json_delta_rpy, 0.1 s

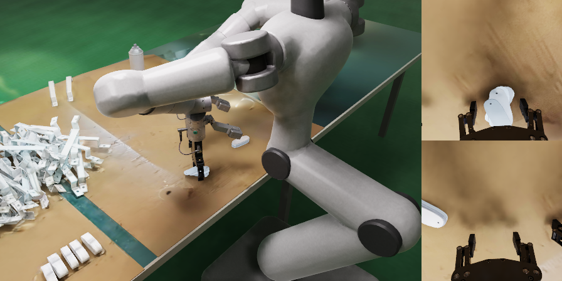R 358 82 42, 0 -1 -100, -79 62 0, 61. L 235 167 15, 0 -1 -100, -84 54 0, 70. Camera -499 892 876, 55 -59 -58, -73 -68 0

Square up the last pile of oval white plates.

{"right": {"grip": 0.87}, "left": {"position": {"x": -0.4, "y": -0.6, "z": -0.1}}}
